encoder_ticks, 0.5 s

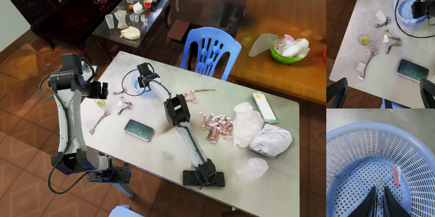R joints 32 156 140 -34 10 11, 578 103 31, 63 19 -76, 31 -95 1, 12. L joints 13 76 98 -84 7 12, 274 274 311, 49 0 -87, -1 -100 0, 98. Camera -187 -35 956, 52 2 -85, 5 -100 1
2415,3826,3643,1661,2159,2171,12,2196,2915,3166,1097,2125,2184,98

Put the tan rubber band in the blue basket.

2415,3826,3651,1649,2158,2171,26,2196,2915,3166,1097,2125,2184,98
